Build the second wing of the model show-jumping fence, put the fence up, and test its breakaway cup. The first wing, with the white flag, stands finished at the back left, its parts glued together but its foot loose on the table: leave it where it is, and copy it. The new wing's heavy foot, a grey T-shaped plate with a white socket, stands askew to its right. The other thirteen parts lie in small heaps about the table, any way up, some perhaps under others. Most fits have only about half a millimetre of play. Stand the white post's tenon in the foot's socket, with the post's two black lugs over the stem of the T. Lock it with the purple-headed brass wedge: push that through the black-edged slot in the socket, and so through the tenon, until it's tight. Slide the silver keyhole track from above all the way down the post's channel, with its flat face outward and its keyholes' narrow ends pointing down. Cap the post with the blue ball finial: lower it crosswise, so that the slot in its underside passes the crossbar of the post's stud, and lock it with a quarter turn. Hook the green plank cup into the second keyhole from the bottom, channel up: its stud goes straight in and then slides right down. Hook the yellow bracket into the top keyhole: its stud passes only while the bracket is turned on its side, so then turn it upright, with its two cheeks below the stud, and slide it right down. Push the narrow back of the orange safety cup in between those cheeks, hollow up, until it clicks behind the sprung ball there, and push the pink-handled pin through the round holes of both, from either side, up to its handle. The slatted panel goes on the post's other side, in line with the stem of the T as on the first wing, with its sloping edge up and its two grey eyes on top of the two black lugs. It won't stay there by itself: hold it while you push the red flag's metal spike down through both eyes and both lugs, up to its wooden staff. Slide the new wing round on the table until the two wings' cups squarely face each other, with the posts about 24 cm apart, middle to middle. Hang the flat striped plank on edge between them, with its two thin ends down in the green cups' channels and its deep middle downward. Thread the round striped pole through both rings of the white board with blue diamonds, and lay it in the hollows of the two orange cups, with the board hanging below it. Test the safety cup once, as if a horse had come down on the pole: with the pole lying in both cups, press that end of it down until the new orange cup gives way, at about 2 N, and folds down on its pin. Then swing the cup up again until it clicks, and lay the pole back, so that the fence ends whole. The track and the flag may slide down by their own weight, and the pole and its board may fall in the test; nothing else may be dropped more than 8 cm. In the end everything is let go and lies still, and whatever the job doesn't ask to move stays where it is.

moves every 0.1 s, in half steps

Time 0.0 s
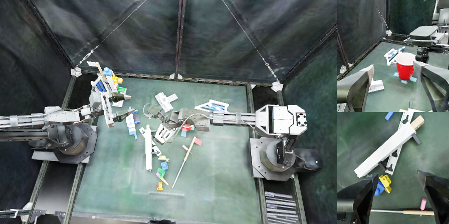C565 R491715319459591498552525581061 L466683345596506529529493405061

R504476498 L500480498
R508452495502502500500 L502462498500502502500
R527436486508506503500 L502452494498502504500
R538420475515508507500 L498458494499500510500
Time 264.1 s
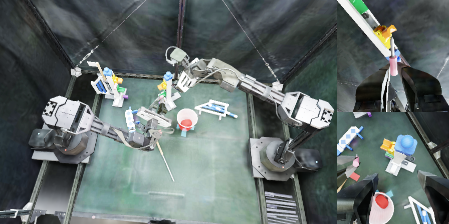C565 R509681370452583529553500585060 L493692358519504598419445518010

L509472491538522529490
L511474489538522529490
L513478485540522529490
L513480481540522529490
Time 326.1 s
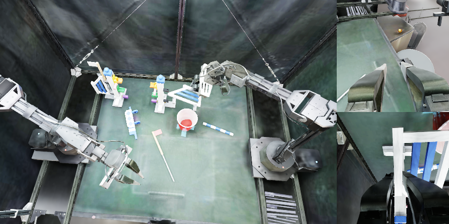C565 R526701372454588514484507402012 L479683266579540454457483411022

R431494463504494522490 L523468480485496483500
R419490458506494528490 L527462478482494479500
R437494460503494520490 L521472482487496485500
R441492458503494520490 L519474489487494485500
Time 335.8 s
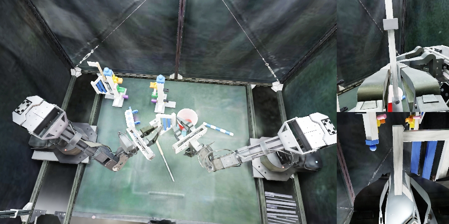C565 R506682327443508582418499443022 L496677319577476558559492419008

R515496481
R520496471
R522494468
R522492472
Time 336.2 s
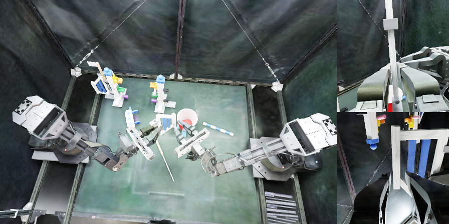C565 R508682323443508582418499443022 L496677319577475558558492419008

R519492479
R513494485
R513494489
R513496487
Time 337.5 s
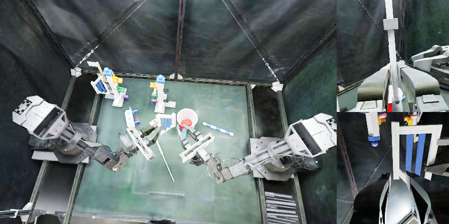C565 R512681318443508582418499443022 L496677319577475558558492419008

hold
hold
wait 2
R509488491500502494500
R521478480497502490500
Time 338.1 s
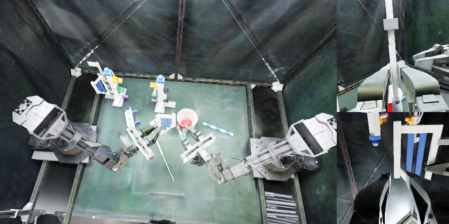C565 R513680317443510582418502443022 L496677319577475558558492419008

R517478491490500479500
R511482509486498469500
R500486524481494465500
R494488530480492467500
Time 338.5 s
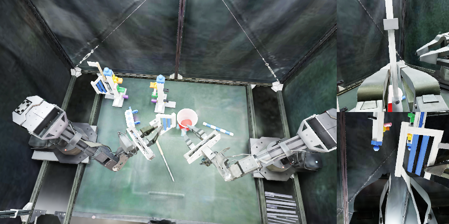C565 R516679317444527579422516440022 L496677319577475558558492419008

R488482529480486471500
R484474523480480475500
R471450516483472487500
R459428511486468499500
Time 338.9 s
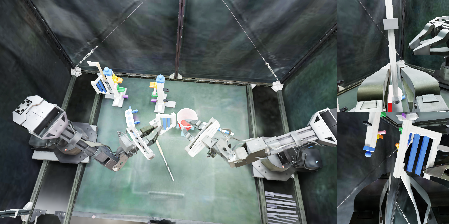C565 R513674320440543567435522427022 L496677319577475558558492419008

R444404508493466515500
R438388506498466526500
R438380502502468534500
R442376500507470536500
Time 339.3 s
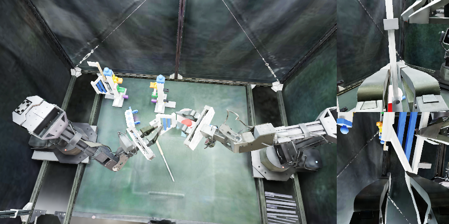C565 R504658320422535552449514415022 L496677319577475558558492419008

R448374496509470537500
R451374493511470537500
R457376487513470537500
R463376485513472537500
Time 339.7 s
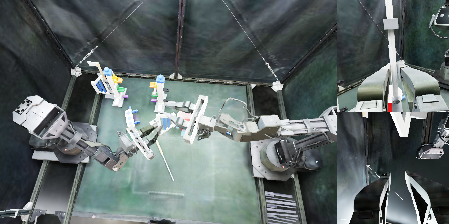C565 R496639317409515538463510408022 L496677319577475558558492419008

R468380474513468535500
R472386470514466533500
R475402462516462527500
R479416455518462521500
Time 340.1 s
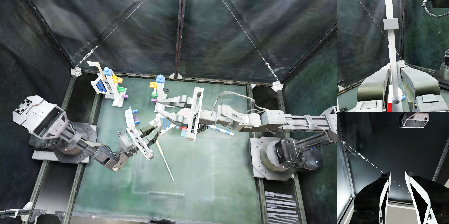C565 R492622310402496517482513402022 L496677319577475558558492419008

R480438451517460511500
R480458447516458503500
R483490453513460491500
R485510459515462481500
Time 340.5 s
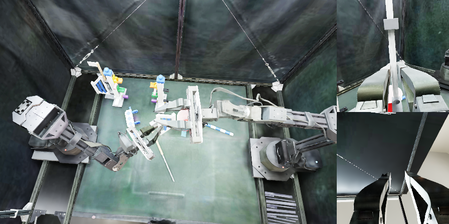C565 R490616299401495491508520402022 L496677319577475558558492419008

R488532475516470473500
R491546487516474467500
R496558502515482463500
R499562514513488459500
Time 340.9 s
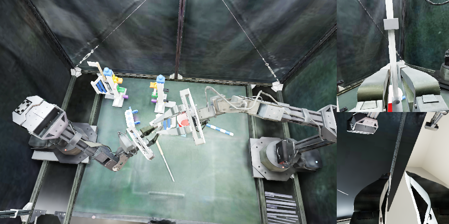C565 R490625295405517475528525407022 L496677319577475558558492419008

R502564530511494457500
R505564540511498457500
R510564549511502457500
R514560557509506457500
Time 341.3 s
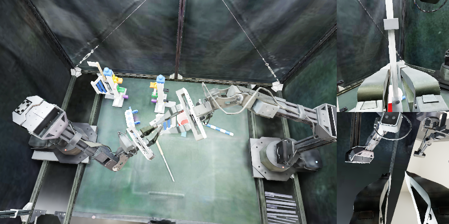C565 R493637300413543475537522410022 L496677319577475558558492419008

R517558565509512457500
R519556569509514457500
R521552573509516457500
R523550575509516457500
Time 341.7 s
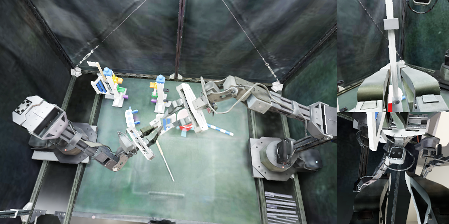C565 R498647309427566484536518409022 L496677319577475558558492419008

R526546578507516457500
R530540578507518457500
R531538576505514456500
R533536572505510456500
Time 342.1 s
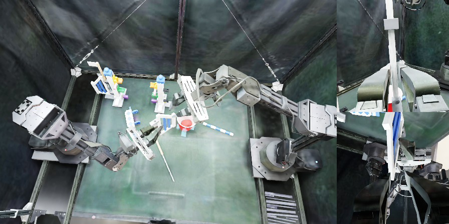C565 R504655320446584492534513407022 L496677319577475558558492419008

R522534559501498460500
R515528547497486462500
R513532535494476466500
R512532527490470469500
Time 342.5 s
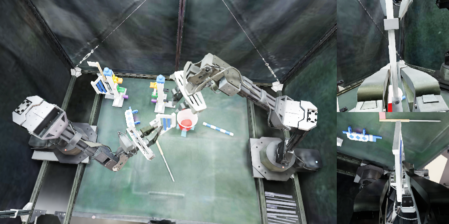C565 R507661327468594487546503411022 L496677319577475558558492419008

R509538519490474477500
R509540513491480483500
R507534510493486488500
R505530510493488490500
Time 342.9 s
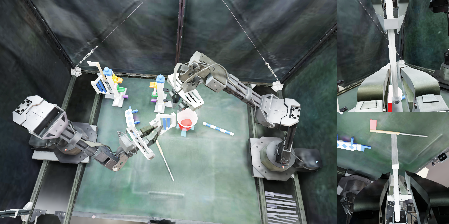C565 R508668328480596480557494418022 L496677319577475558558492419008

R503516510496494494500
R501512508
R501512508
R500516504
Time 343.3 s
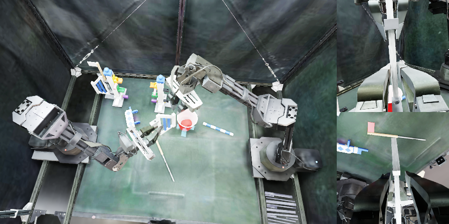C565 R508672328483596478559492420022 L496677319577475558558492419008

R504514502
R506506502
R506502502
R504494500
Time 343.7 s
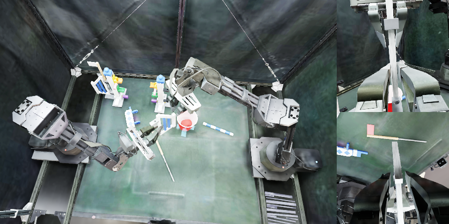C565 R508675328484596478558491419022 L496677319577475558558492419008

R506490500
R506488502
R506488504
R506486504
R506486502
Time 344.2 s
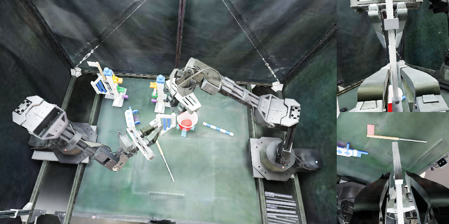C565 R508675328483596478558492419022 L496677319577475558558492419008

R504488502
R502494502
R502496502
R502496504
R500498504
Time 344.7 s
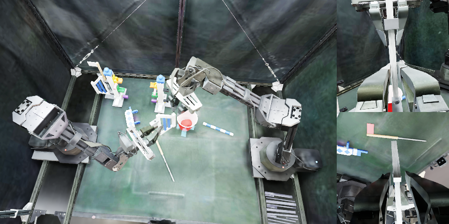C565 R508674328483596478558492419022 L496677319577475558558492419008

hold
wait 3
R496514498
R493528492
R493538490
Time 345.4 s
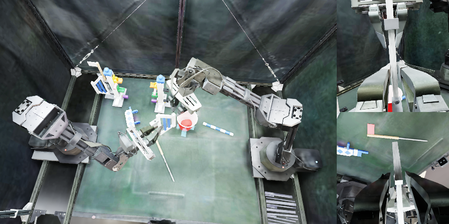C565 R508676328482596478557492419022 L496677319577475558558492419008

R493540488500496500500
R493536488
R495528486
R495518486
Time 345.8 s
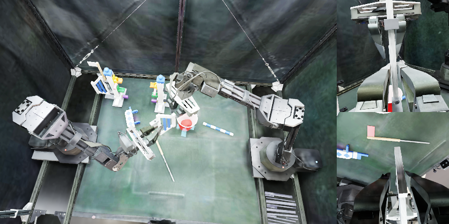C565 R507682328482596478558492419022 L496677319577475558558492419008

R495516484
R495518484
R495520484
R497518484
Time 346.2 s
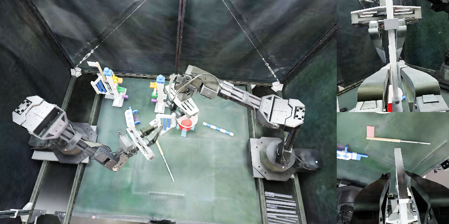C565 R507684327482596478558492419022 L496677319577475558558492419008

R495516484
R497514488
R497510488
R499508488
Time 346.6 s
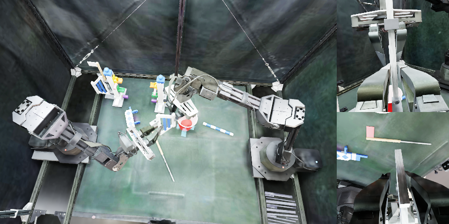C565 R506685327482596478558492419022 L496677319577475558558492419008

R499504490
R499504488
R497502488
R499504488
R499502490
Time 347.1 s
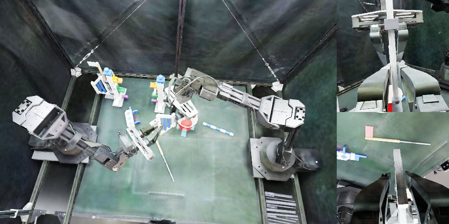C565 R506686326482596477559492419022 L496677319577475558558492419008

R500504494
hold
hold
R498500500500500500496
hold
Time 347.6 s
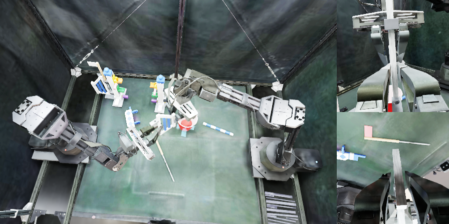C565 R506686326483596477559492420020 L496677319577475558558492419008

hold
hold
hold
hold
R500500502500500502482
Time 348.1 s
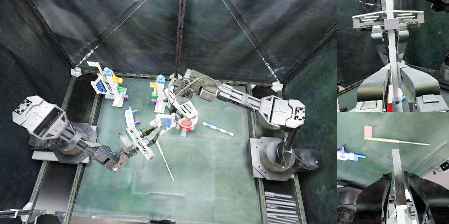C565 R506686326483596477559492420015 L496677319577475558558492419008

R500500502500500502482
R500498500500500500489
R500500500500500500489
R500500500500500500489
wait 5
L500500500502500500514
L500502500502500500511
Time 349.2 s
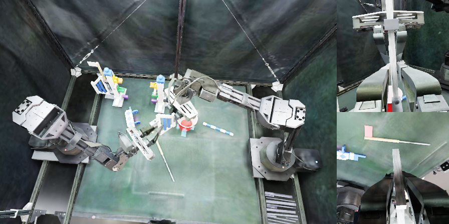C565 R506686326483596478559492420012 L496677319577475558558492419014

L500500500500500500508
hold
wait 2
L496506498
L492506495
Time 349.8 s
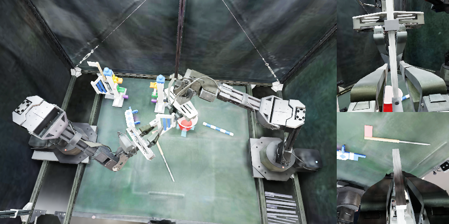C565 R506686326483596478559492420012 L495677319577475558559492419018

L481508487
L475512480
L472512478
L475510482
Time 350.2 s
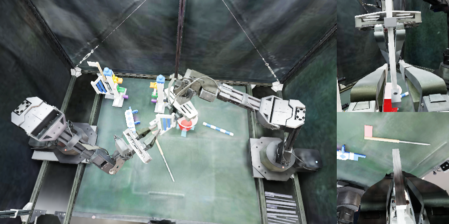C565 R506686326483596478559492420012 L492678316577475558558492419018

L479510485
L485506493
L487506493
L485508493
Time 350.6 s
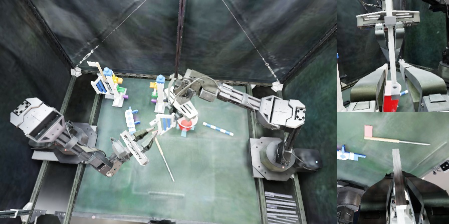C565 R506686326483596478559492420012 L489679314577475558559492419018

L483508491
L483510489
L487508491
L492506495
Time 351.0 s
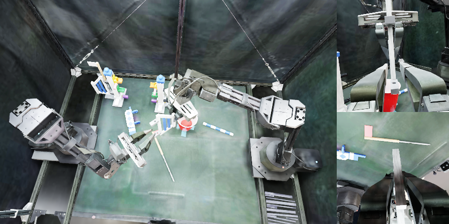C565 R506686326483596478559492420012 L487679312577475558558492419018

L496506498
L496506500
L498504500
L498506500
L498504498
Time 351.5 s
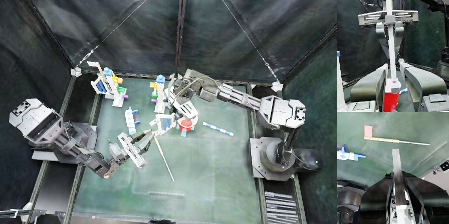C565 R506686326483596478559492420012 L487680313577475558559492419018

L498504500
hold
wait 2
R511488519 L489478487
R521476539 L478456471502500498500
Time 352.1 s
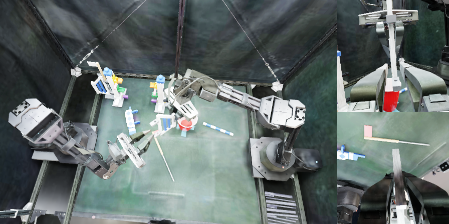C565 R507685326483596477560492420012 L486679311577475558559493419018

R534460558 L474446474496496500508
R541452571 L475446484490490503508
R543452569 L479452493484486505500
R546446553 L494478506480484507500
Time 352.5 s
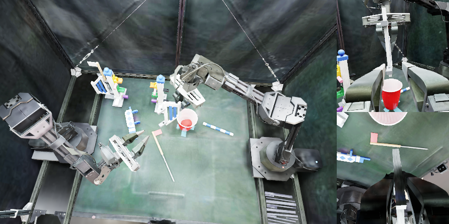C565 R513678335483596477560491420012 L482672309575480563563492423025

R549438541 L507500518477482510500
R548436533 L514514525477482512500
R549434519 L516520533477480512500
R548432505 L521528535477480512500
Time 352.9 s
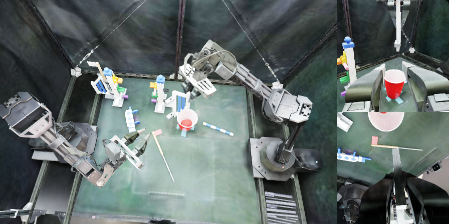C565 R521668339483596477560492420012 L483675312569494572571487431025

R546432495 L521530535477480512500
R547436483 L522534532477480512500
R548440475 L522538532475480510500
R544444471 L522534531476482508500
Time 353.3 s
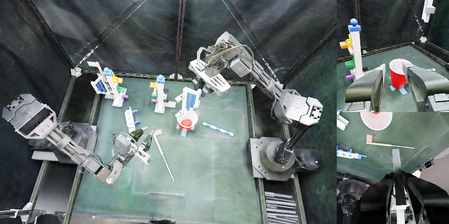C565 R529656335482596477560492420012 L485682317560509580580483442025

R522482466 L524542534472478508500
R501516460 L527550538467476508500
R492526469 L529556540462474507500
R495522486 L527558540460472507500
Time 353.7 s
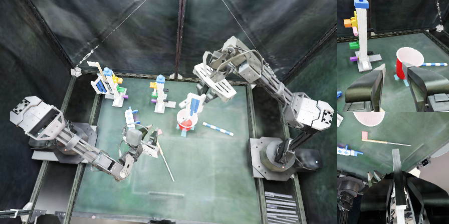C565 R530655329481596478560494421012 L489692323547529584588479458025

R498516500 L526558534460472505500
R500512504 L524558532460472503500
R500512506 L522554531462472501500
R500512506 L522552529462472501500
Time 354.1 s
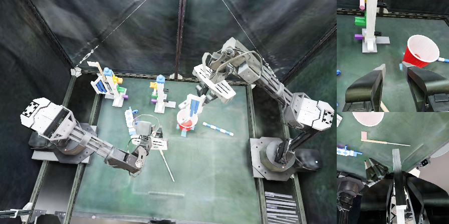C565 R530656328481596478560493420012 L491704328531549581594475479025

R500510504 L522550523462472501500
R500508502 L520548521460472501500
R500506504 L517544515460472501500
R500504504 L517542513460472501500
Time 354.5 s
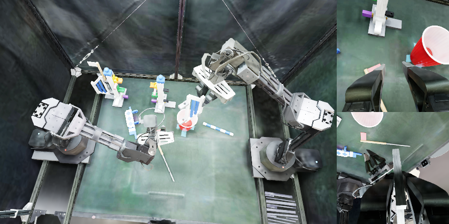C565 R530656328482596477560492420012 L492714330516568572597475502025

R500504504 L510538505460474501500
L506536500460474503500
R498502504 L499530492460476507500
L497526482461478509500
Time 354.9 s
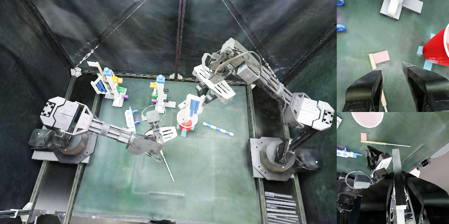C565 R530656329482596478560492420012 L491722329502583556596483522025

L492518476461480511500
L488516471459482511500
L492516469459484511500
L496516470461486509500
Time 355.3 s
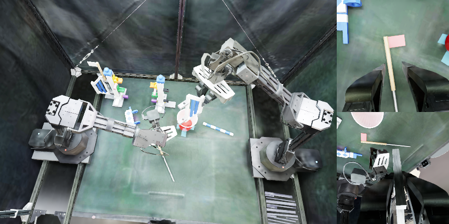C565 R530657329482596477559492420012 L487727323488593534594499534025

L502510478470490504500
L505510492482494499500
L510510501490496497500
L509512507494498496500
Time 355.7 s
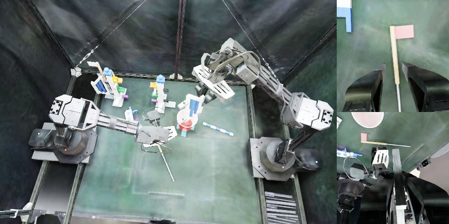C565 R530657329482596477559492420012 L487730320485596524593505538025

L507512512
L505512512
L503514512496498498500
L503514510
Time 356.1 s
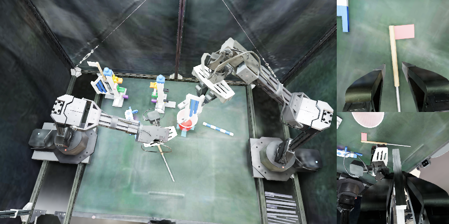C565 R530657329482596477559492420012 L487733320485596522592506538025

L505510510
L505502508
L505498508
L505496508
L505496508
L505496508
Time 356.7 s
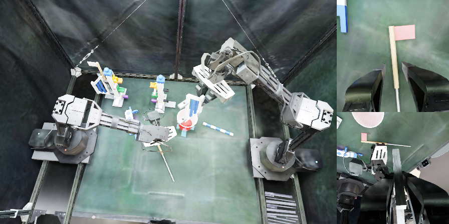C565 R530657329482596478559492420012 L487735321485597521592506538025

L503496508
L502494506
L500496504
L502494500
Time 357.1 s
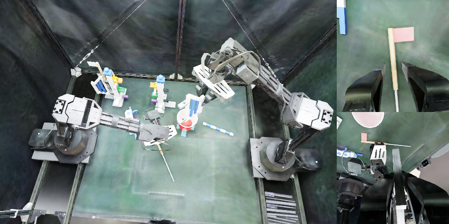C565 R530657329482596478559492420012 L487734322485597521592506538025

L500496498
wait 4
L502496500
hold
hold
hold
L498514504500500502500
L497528508
L493550511500498504500
L487568517501498508500
